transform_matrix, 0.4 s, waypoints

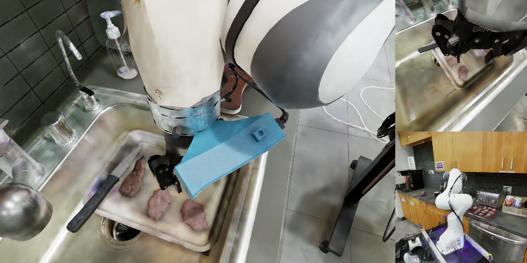R 397 633 24, -1 1 -100, -38 -92 -1, 75. Camera 252 797 422, 39 -49 -78, -83 -56 -7
matrix: 0.923 -0.384 -0.009 0.397 -0.384 -0.923 0.011 0.633 -0.013 -0.007 -1.000 0.024; gripper: 0.075

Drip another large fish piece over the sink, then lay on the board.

matrix: 0.899 -0.438 -0.004 0.400 -0.438 -0.899 0.003 0.650 -0.005 -0.001 -1.000 -0.012; gripper: 0.074
